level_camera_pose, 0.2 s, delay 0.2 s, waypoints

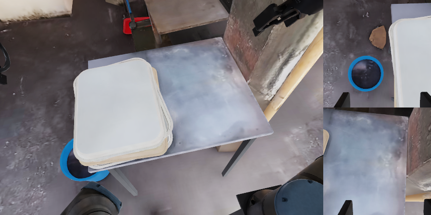R 264 308 453, -13 88 46, 95 -3 31, 88. L -434 307 300, -7 89 46, 99 -1 17, 88. Camera 723, -6 82 57, 100 7 0
R566577363487588546595497531088 L392577325493589546599499517088

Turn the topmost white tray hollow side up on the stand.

R545597375475591534575496566088
